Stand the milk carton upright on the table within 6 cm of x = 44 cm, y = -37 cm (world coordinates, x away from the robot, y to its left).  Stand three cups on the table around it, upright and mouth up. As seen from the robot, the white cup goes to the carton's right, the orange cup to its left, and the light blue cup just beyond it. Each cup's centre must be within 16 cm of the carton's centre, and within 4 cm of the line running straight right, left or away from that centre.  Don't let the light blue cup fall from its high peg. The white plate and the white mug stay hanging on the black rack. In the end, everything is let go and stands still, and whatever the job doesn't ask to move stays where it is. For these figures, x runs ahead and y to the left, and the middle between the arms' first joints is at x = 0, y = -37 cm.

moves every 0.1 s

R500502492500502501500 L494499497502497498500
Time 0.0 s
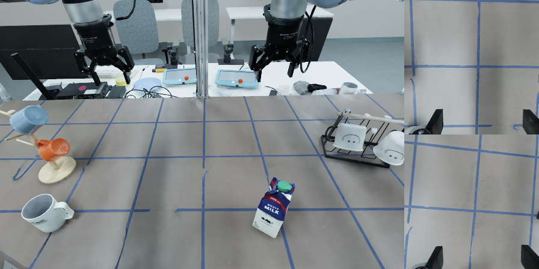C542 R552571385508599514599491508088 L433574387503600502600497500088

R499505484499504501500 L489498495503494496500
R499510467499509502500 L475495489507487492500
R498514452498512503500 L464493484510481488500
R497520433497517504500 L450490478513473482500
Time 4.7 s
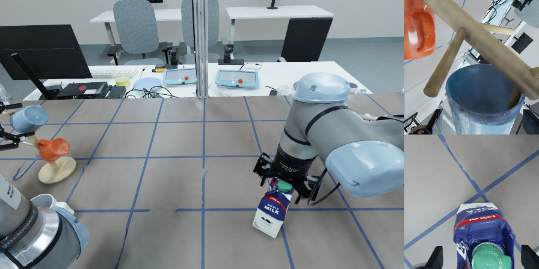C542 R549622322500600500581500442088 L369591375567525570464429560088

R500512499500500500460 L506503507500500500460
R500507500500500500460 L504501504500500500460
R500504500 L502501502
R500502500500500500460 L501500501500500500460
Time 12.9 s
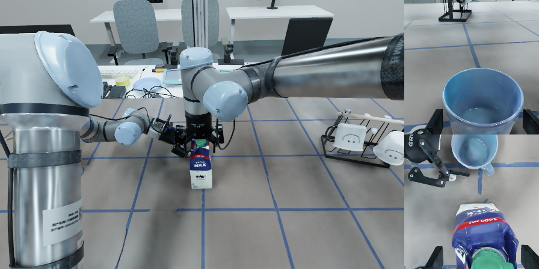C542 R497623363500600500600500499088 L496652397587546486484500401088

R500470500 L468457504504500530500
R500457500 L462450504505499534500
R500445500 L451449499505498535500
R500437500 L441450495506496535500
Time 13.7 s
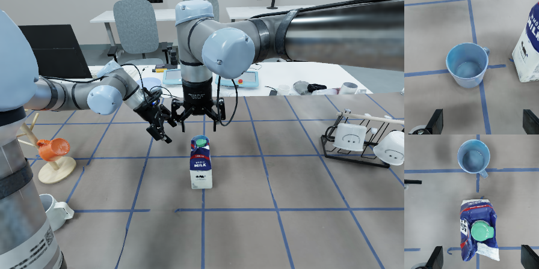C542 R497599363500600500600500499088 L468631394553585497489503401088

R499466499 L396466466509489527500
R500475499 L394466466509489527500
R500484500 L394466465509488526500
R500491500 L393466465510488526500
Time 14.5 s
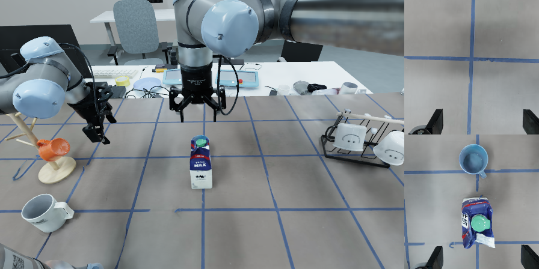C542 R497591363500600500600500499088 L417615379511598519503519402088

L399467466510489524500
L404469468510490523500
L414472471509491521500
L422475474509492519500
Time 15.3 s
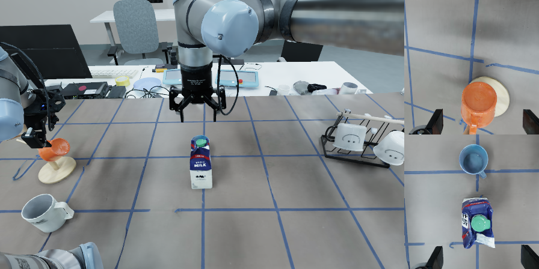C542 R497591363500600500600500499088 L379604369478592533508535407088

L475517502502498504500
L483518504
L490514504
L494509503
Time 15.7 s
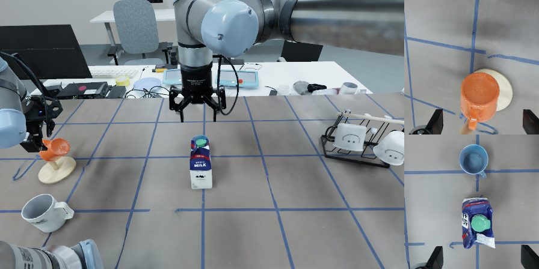C542 R497591363500600500600500499088 L374608369475591534508536407088

L496506502
L498503501
L499502501
hold
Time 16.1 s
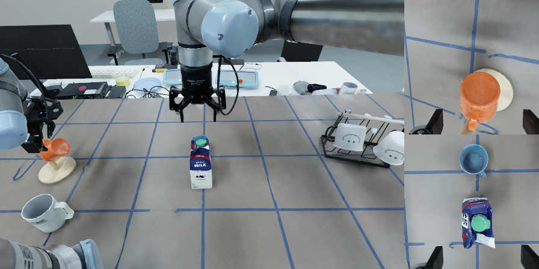C542 R497591363500600500600500499088 L374609370475591534508536407088

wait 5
L498506502
L496512504
L492525508500501500500
L489535511
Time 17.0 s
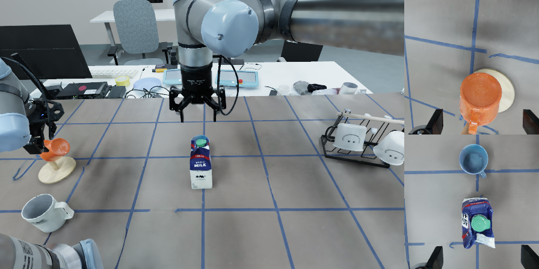C542 R497591363500600500600500499088 L373612371475591534508537407088

L488540513
L488542514
L489538513
L491534511
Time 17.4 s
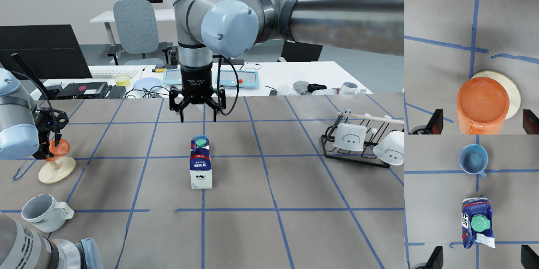C542 R497591363500600500600500499088 L370621374475591534508537407088

L493527509
L495520507
L497514504500501500460
L498508503500501500460
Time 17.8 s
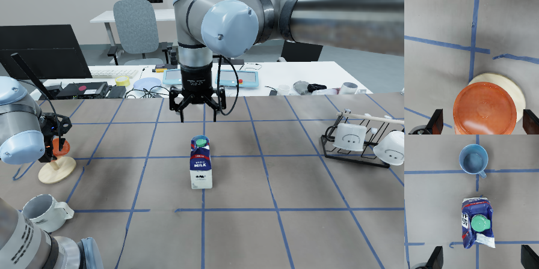C542 R497591363500600500600500499088 L369627376475591534507537407088

L499505501500501500460
L499503501
L500501500500500500460
L500501500500500499460
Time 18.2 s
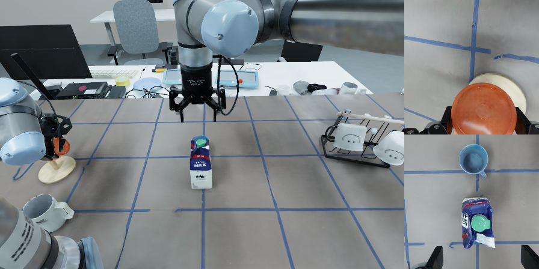C542 R497591363500600500600500499088 L368627377475591534507537407067

L500501499500500499460
L500501499500500499460
L508496498
L515492497
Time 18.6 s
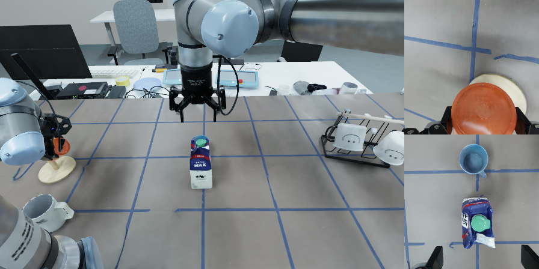C542 R497591363500600500600500499088 L369627377476591534507537407067

L528483496
L538475495
L541473495
L541472495
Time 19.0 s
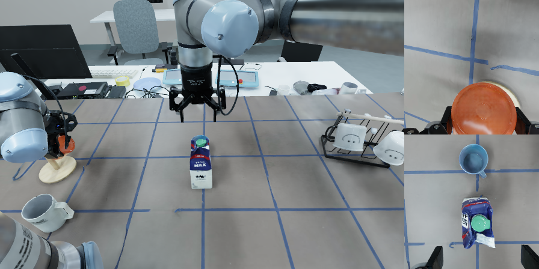C542 R497591363500600500600500499088 L376623375476591534507536407067

L533476496
L526481497
L517486498
L510491500
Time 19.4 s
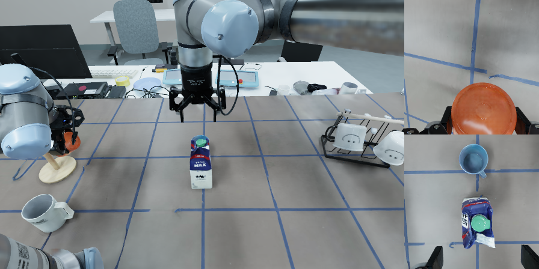C542 R497591363500600500600500499088 L383619374476591534507536407067

L505494500
L503496501
L501497501
L501497501
L500498501
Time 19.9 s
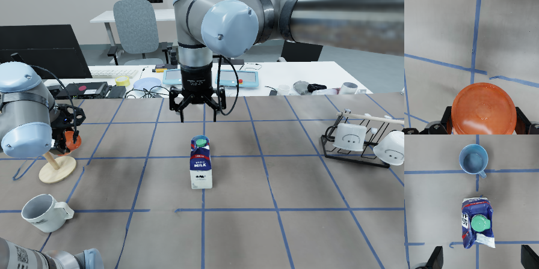C542 R497591363500600500600500499088 L384618374476591534507537407067

hold
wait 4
R497501501499496501500 L503500500500504500490
R495501502499493503500 L506500500499508499490
R490503504497484507500 L513500500500517498490
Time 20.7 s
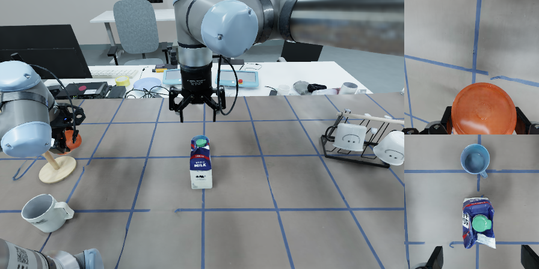C542 R496592363499600499600501502088 L385617374477591535504537407067

R486504506496478511500 L519501500500524497490
R481506509496469515500 L527501500501534496490
R477507511496462519500 L533501500502541496490
R474508513497458522500 L537500500504546496490
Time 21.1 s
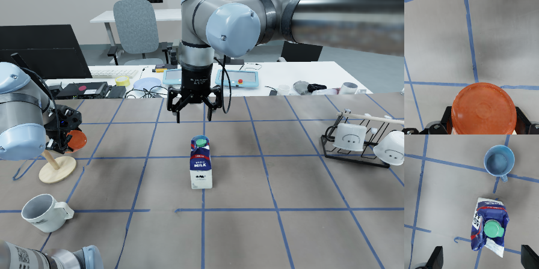C542 R492593365488599494596513525088 L390617374489591539482537409067

R472508514499455524500 L539500500506549496490
R471508514501454526500 L540500500509551497490
R471508514503454527500 L541500500511551498490
R471508514505455529500 L541499501514551498490
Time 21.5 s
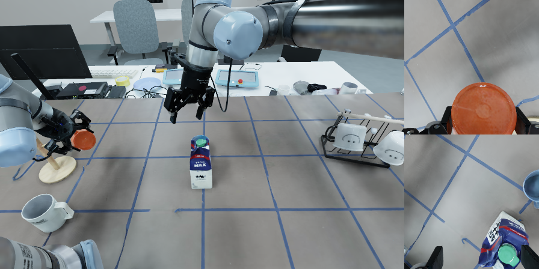C542 R485595368471595487575531558088 L400617374510589545448543426067

R471508515506456530500 L541499501516550499490
R471508515508457531500 L541499501519549499490
R471508515510458532500 L541499500521549500490
R471508515513459533500 L541499500524547500490
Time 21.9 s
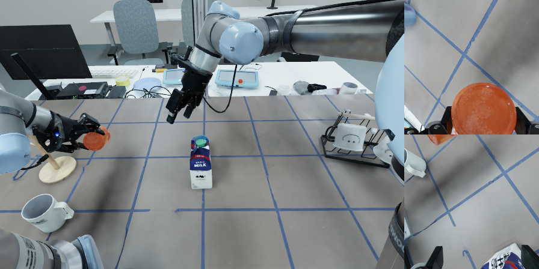C542 R478597372454587479540541582088 L410617374531582549424552461067

R471508514514460533500 L542498500526546500490
R471508515516462534500 L541499500528545500490
R471508515518463535500 L541498500530543501490
R473508514518466534500 L541498500533542501490
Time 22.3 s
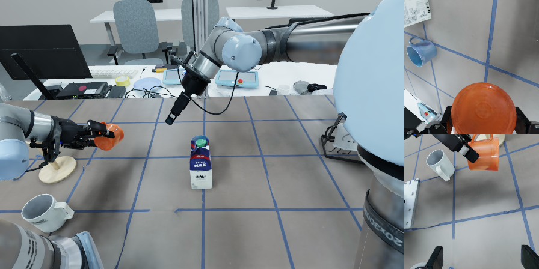C542 R471599376440575473500534594088 L420616374551570550417556505067

R474507513518469533500 L541498500535540501490
R477506512517474530500 L541498500537538501490
R479505510516478527500 L540498500538537500490
R483505509514482523500 L540498500540534500490
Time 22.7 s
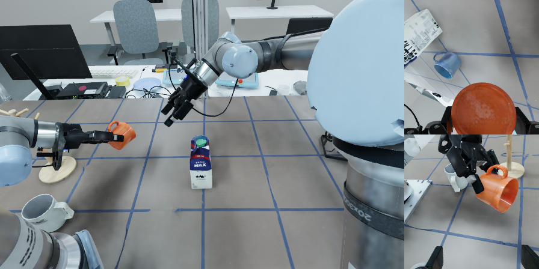C542 R466601379429563468471516594088 L430615374568555549426548547067

R486504507512486520500 L539498500541532500490
R489503506509489515500 L537499500540529499490
R492502504507492511500 L536499500539526499490
R495502503505495507500 L532499500536522499490
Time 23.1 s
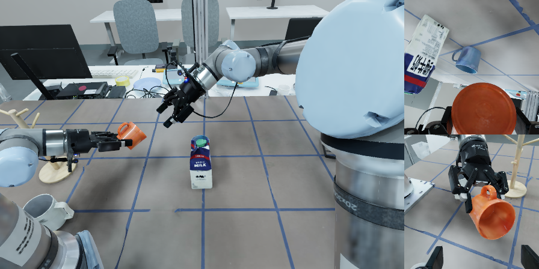C542 R463601380425556465460503592088 L439615374581538545443528577067

R497501502503497504500 L528498501533518499490
R499501501501499502500 L523498501528514499490
L520499501524511499490
L515499501518508499490
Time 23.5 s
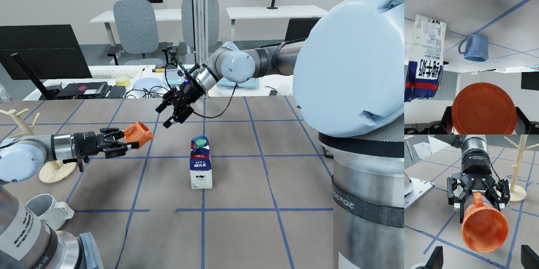C542 R462602380424555465459500591088 L445615374587526542455508589067

L511500500513506499490
L507500500508504499490
L504500500505502499490
L502500500
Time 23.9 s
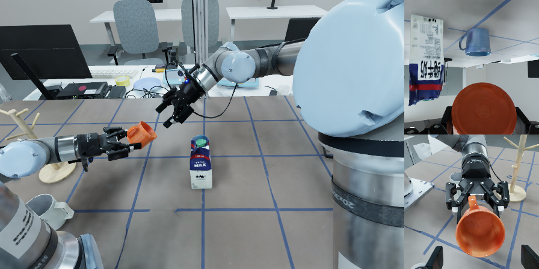C542 R462602381424554465459500591088 L447615374589521541458501591067

hold
hold
hold
hold
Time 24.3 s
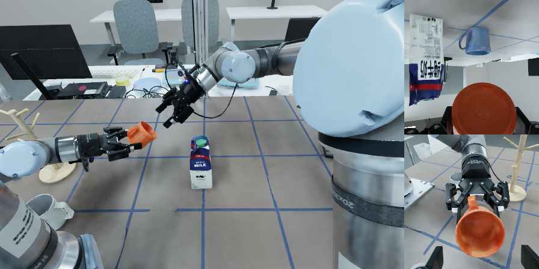C542 R462602381424554465459501591088 L447615374589520541459500591067

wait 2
R494503498
R488507496
R478514491
R469520487
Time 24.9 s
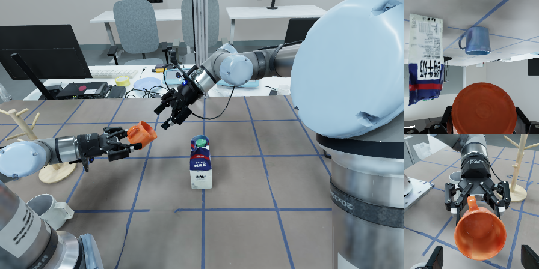C542 R460603380424555465459501591088 L447615374589520541458500591067

R466523485
R465524484
R469521485
R473519486
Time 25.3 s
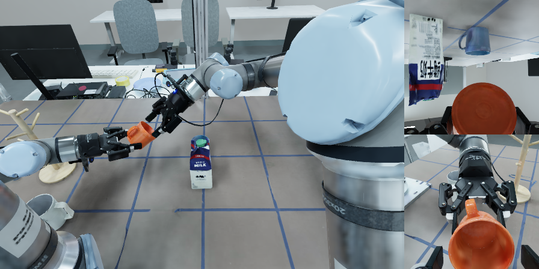C542 R452609376424555465459501591088 L447615374589521541458500591067

R479514489
R484511492
R489507494500499501460
R492505496500499501460
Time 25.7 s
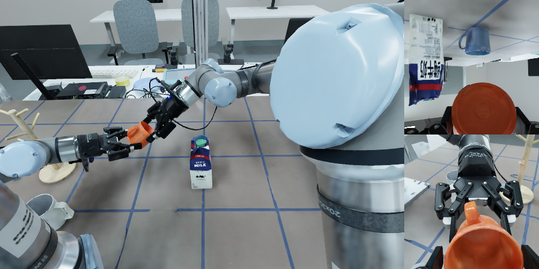C542 R448612374424555465459501591088 L447615374589521541459500591067

R495503498500499501460
R497501499
R498500500501500501460
R500499499501500501460
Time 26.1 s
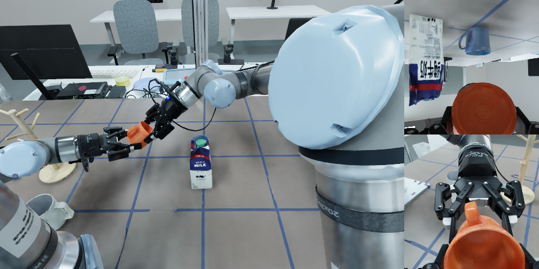C542 R447612374424554465458501591076 L447615374589521541459500591067

R500499499501500500460
hold
hold
hold
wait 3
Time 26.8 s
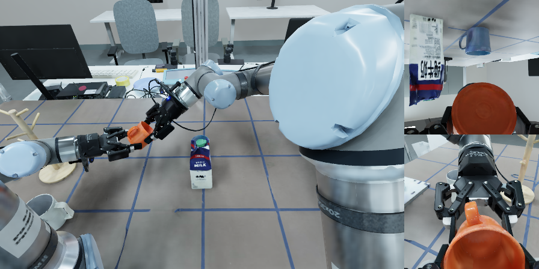C542 R448612374424555465459500591076 L447615374589521541459500591067

hold
hold
L500500500500500500521
L499500500500500500521
L499500500500500500521
